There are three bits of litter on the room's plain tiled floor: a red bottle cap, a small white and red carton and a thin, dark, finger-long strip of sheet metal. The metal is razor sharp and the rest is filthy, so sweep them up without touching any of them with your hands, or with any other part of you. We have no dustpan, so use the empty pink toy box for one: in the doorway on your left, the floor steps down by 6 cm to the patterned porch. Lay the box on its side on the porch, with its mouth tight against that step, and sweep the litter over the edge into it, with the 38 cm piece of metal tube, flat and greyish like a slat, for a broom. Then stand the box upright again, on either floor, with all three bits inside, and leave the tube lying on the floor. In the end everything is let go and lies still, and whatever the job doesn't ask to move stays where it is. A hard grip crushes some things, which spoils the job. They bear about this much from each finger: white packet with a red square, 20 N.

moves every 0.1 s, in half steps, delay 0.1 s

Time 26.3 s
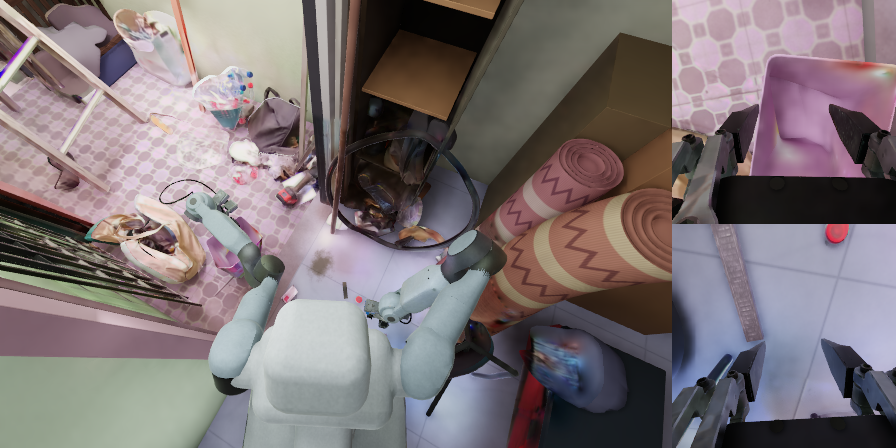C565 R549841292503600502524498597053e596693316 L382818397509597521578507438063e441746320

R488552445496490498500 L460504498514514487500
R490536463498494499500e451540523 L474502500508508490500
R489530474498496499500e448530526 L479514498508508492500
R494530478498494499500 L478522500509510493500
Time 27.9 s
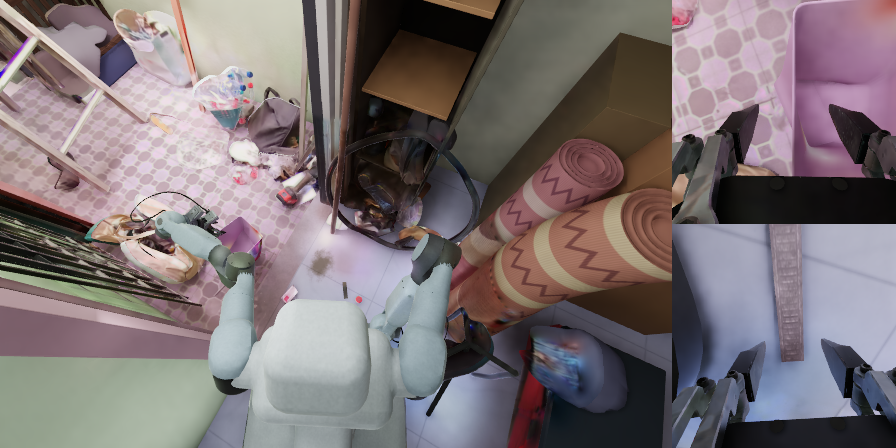C565 R544858277505600500515499599053e578714324 L366826395526590534567508426063e420741321

L504500502
hold
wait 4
R499526502 L497530501
R497550501 L497560501
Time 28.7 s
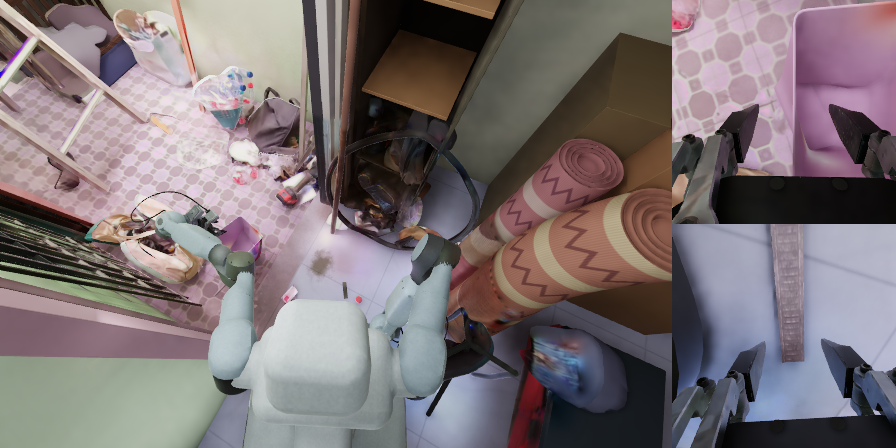C565 R544859276505600500514499599053e577715323 L367826396526590535567509427063e420741321

R496556498 L500572494498504499500
R496552500 L507572494498504499487
R497554501e503542482 L505572498498502499487
R497534501500502500460e509528484 L509548495498502499460
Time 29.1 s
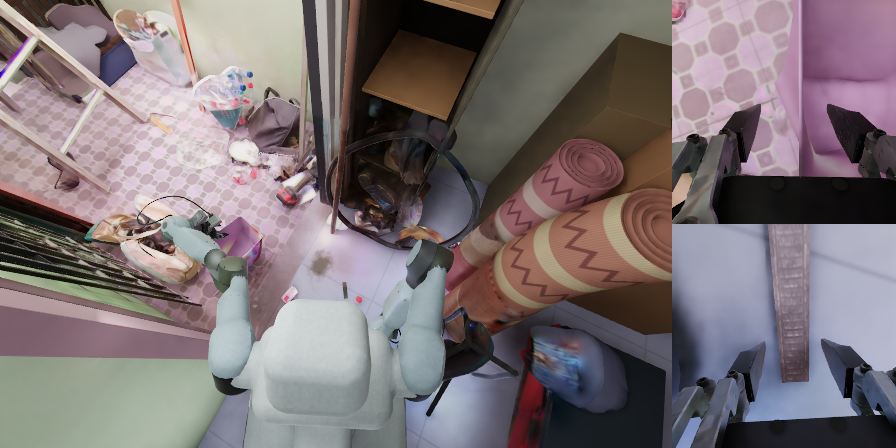C565 R544869276505600500514499599053e575722322 L365839396526590535567509426056e414743318

R503512499498502499460 L509520495499502497460
R500500500500500500460 L503504499500500500460
R500500500500500500470 L498500499500500500476
R500500500500500500470 L498500499500500500478
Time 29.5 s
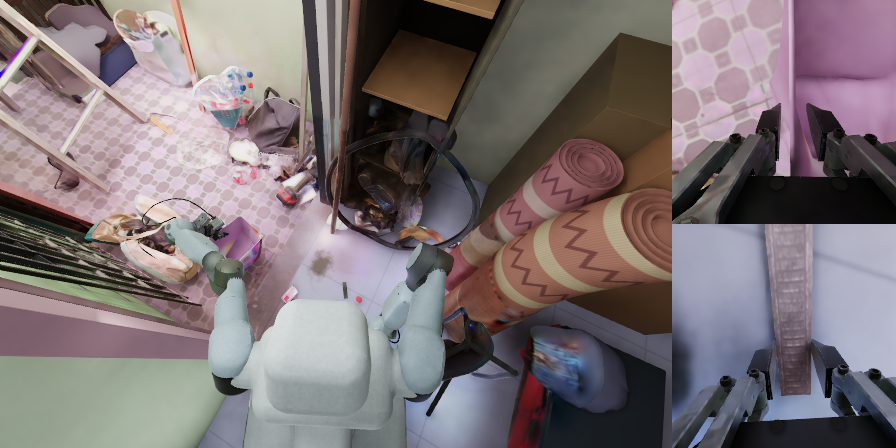C565 R544872277505600500514499599032e576725320 L367843396527590534566508426023e411743316

R501500498500500500470 L498500499500500500478
L498500499500500500478
R475494513 L502494494508500508490
R448488526 L507486490515500515490
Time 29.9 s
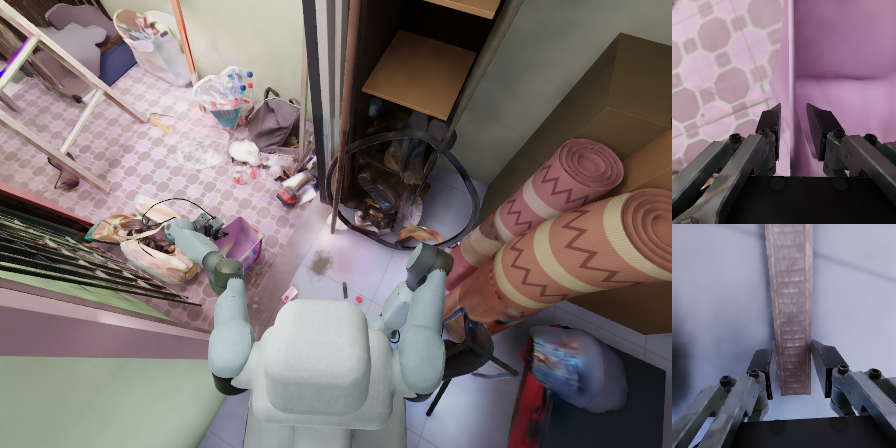C565 R543872277505600500514499599032e575725321 L367843396526590535566510425023e413744316

R430484538 L508482486519498517490
R428490541 L498478484518496519490
R431496540 L494472484520496519490
R428500541 L495468487520496519490
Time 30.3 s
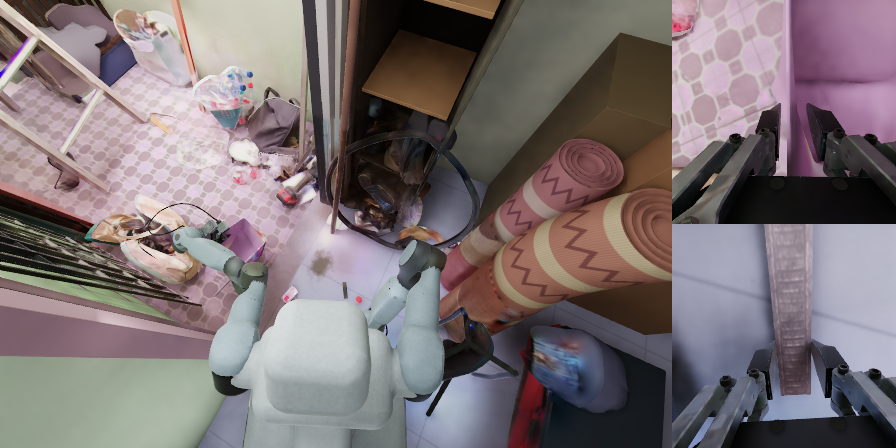C565 R531870282506600499514500599032e569724323 L370840394517587546563526427023e431752314

R455500529 L493478491512496512490e538532471
R455500529e484504502 L492478494512498512490e529536462
R447500532e477506503 L491476496516500518490
R425500540 L496472498520500519490
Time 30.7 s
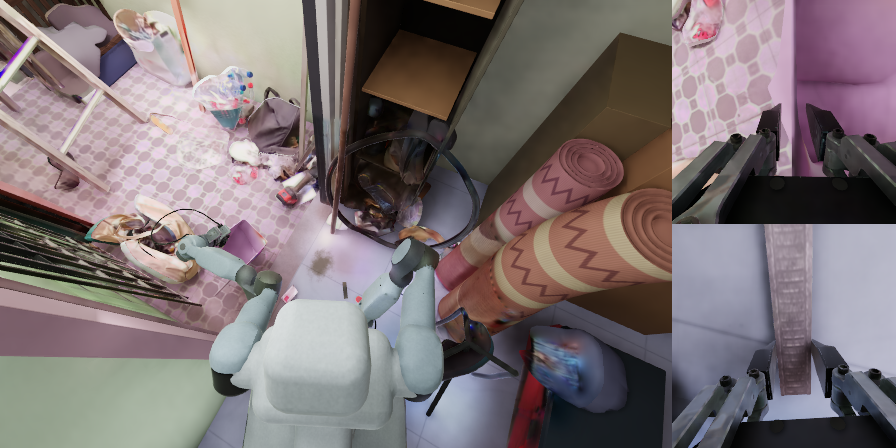C565 R522870288506600500514500599032e564725324 L370836392508583555561539431022e441759308

R452500527 L496480498512500512490e519534456
R463500526500508500490 L500470500503498514490e497558419
R463500530498516499490 L506462500497498523490
R464500533501522503490 L520462504498498530490
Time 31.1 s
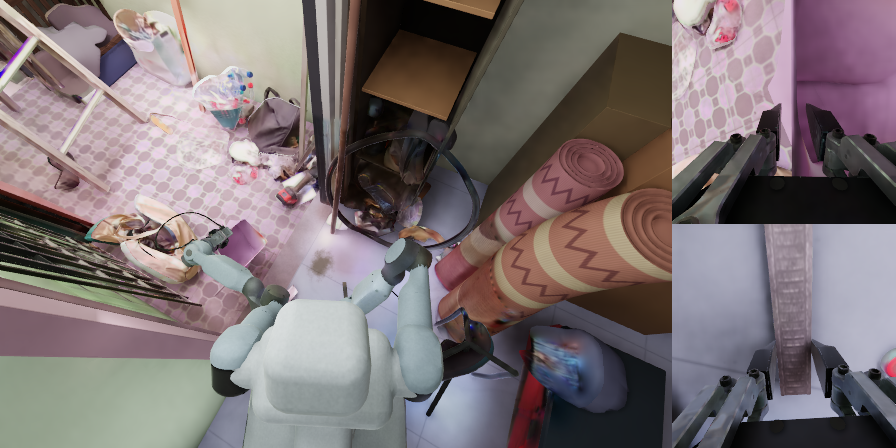C565 R512870293506600499518500598032e560726325 L370832392500580560558549435022e445767296

R483500525502524501490 L525466508503496529490
R495500517502524501490 L530476506504496532490
R491500520502524501490 L531480504506494531490e483534397
R526496511502508501490 L531486504508496527490e484524413
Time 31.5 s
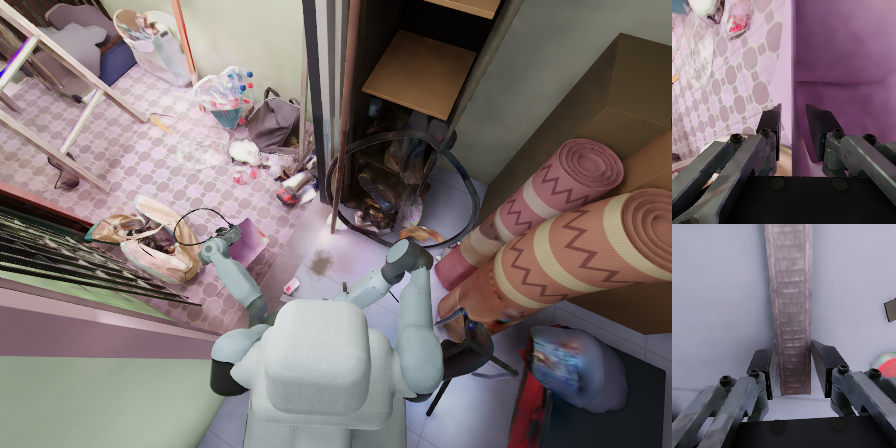C565 R509870297505600498533500594032e562727324 L374828392480578560551560439022e445776277

R555490504502490501490 L525490502507498525490
R577486493500484500490 L521490502508496523490
R547490496500490500490 L516488504507498514490e478506458
R548490500500486500490 L516492503509500515490e477506456
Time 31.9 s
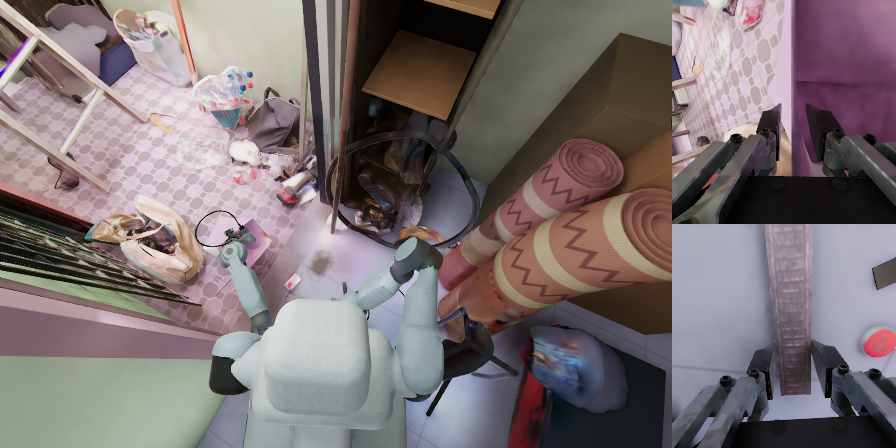C565 R519869298505600499529499596032e568723324 L379828392467571562544570443022e444779264

R557488509499476502490e505456513 L513490499512498523490
R568490509501476498490e505454513 L522496499511498520490
R562490522501472498490 L530502495513498521490e492502453
R555492525500466500490 L525500493517496527490e483502447
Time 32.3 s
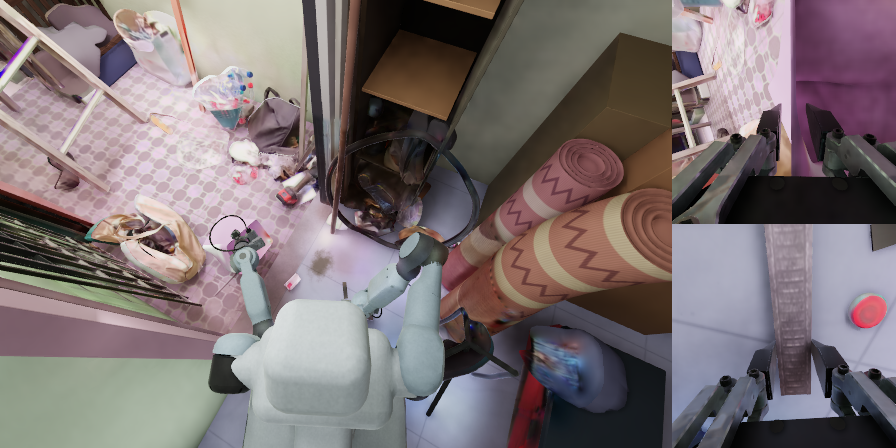C565 R530867299505600500514500599032e569716326 L382828391457561566535579450022e443780255

R560492538503462499490 L532512485517500527490
R557494535501460498490 L537516483518500525490
R555494539501462498490 L532516476519500523490e490498457
R553494544501462498490e512472503 L532516476520502524490e485498463
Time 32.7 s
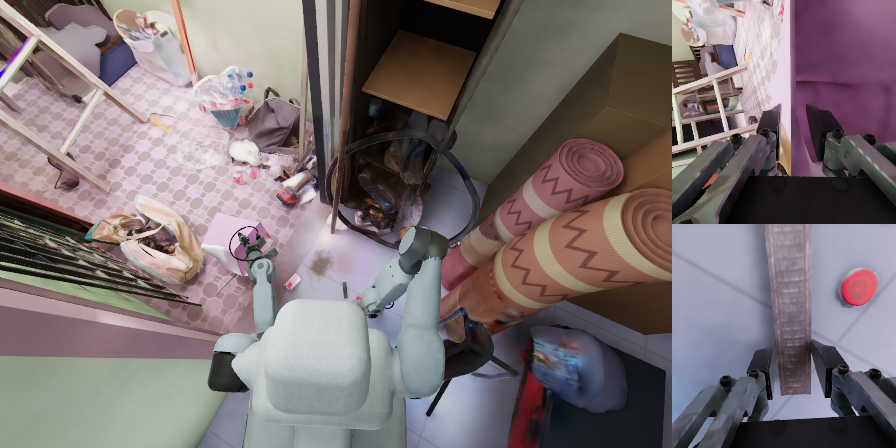C565 R541866304505600501486500599032e567708328 L386830388446544572521590462022e443780246

R548496551503462499490e518476499 L531518474521504522490
R542498555502464501490 L531522472520504519490
R531500561502464501490 L532524470518504519490e495498487
R529502571503462499490e502488501 L532524470518504519490e493500497
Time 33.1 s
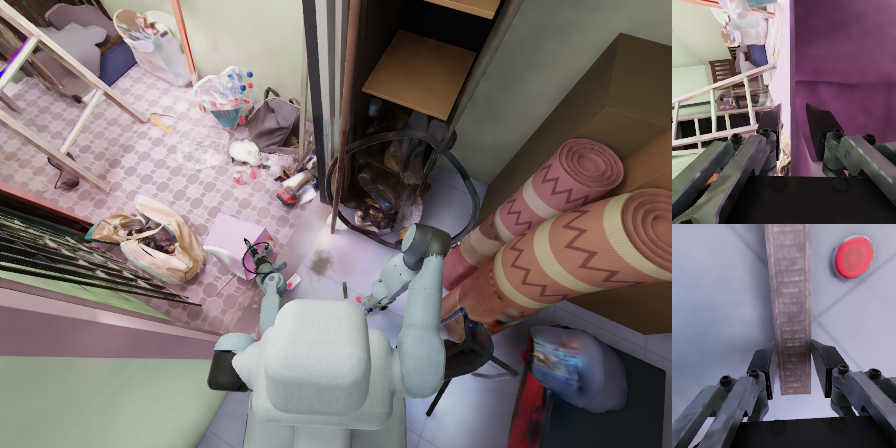C565 R549866313504600502459500591032e568704329 L392834382442524578508597476022e442780240

R524504573503462499490e512494497 L536526472518504519490
R519504573503466499490 L538530471516500518490
R515502573503462499490 L536530491509500510490
R518502575503460499490e505498498 L532524516502502505490
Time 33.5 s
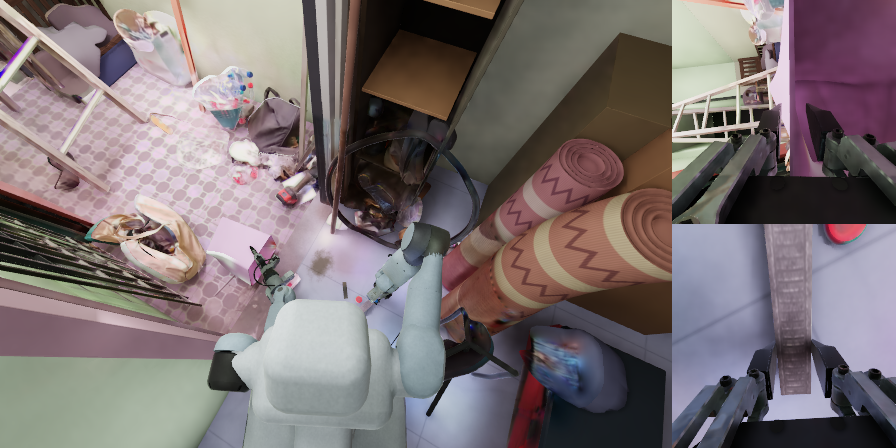C565 R554867326504600503435500576032e567702329 L398840375440509580497599487022e442780242

R523502575503462499490e522504494 L523512527
R519504573502466501490 L521508528
R513506566500466500490 L519506523
R516504559501470498490e510510496 L515502517
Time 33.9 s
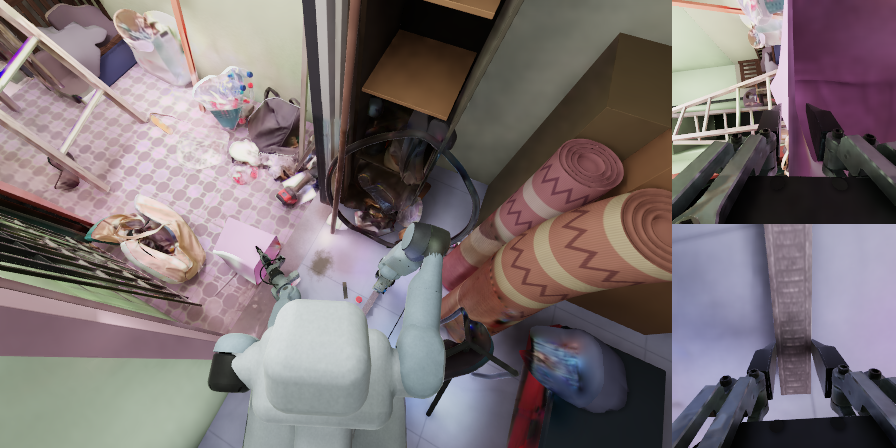C565 R557868340503600505417500555032e567702329 L402845378440508580495599487022e443780248

R513502547502476501490e525510493 L512500514
R504502526501492503490 L507500509
R491508516500496500490 L506500507
R485512511 L506500507e485500509
